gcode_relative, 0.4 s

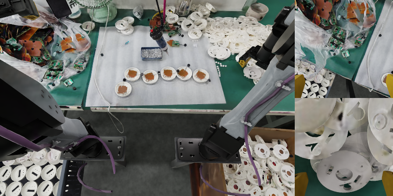R 314 -424 243, -3 -14 -99, -77 -63 11, 83. L 237 343 523, 44 18 -88, 40 -92 1, 93. Camera -85 9 768, 45 1 -89, 2 -100 0

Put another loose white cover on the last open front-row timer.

T1 G91 G1 X0.6 Y-0.6 Z-0.2 A0.1 B0.1 C0.1 S80.3
